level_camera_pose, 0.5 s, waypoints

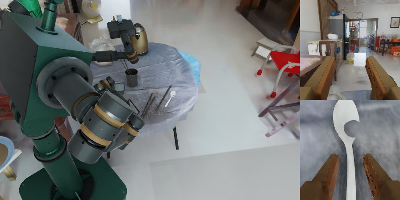R -230 904 1000, -12 83 54, 98 1 21, 23. L -191 515 1236, -31 -21 93, 95 0 32, 29. Camera 926, 0 69 73, 100 0 0
R443726500488583554598501521023 L452629559469479593595500532029

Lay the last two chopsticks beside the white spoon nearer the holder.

R442717499488583554598501521028
